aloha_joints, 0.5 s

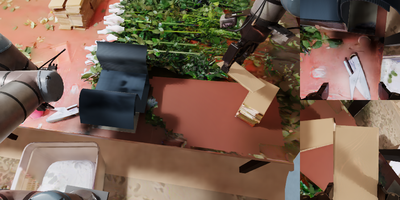R joints 86 -79 92 -86 -78 -51, 497 -150 235, -25 24 -94, -67 65 35, 77. L joints 96 -99 130 -124 -89 -88, 369 486 141, 6 3 -100, -99 -8 -6, 87. Camera 71 2 757, 46 16 -87, 16 -98 -9
[1.682, -1.733, 2.260, -2.162, -1.561, -1.529, 1.00, 1.495, -1.386, 1.606, -1.506, -1.354, -0.891, 0.88]

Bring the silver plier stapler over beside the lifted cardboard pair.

[1.699, -1.714, 2.276, -2.180, -1.564, -1.581, 1.00, 1.495, -1.386, 1.606, -1.506, -1.354, -0.891, 0.69]
